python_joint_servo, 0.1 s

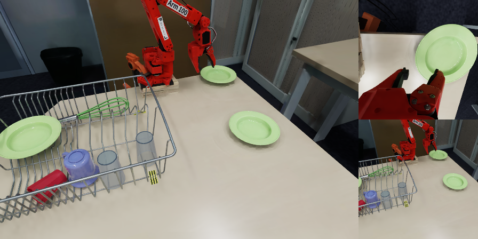R joints -98 -20 50 54 2, -24 169 56, 0 11 -99, -13 99 11, 39. Camera 562 -98 382, -72 22 -66, 28 96 1
arm.servo_j([-1.716, -0.348, 0.875, 0.940, 0.026])
arm.gripper.move(0.039)

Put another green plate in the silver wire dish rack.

arm.servo_j([-1.745, -0.302, 0.887, 0.881, 0.032])
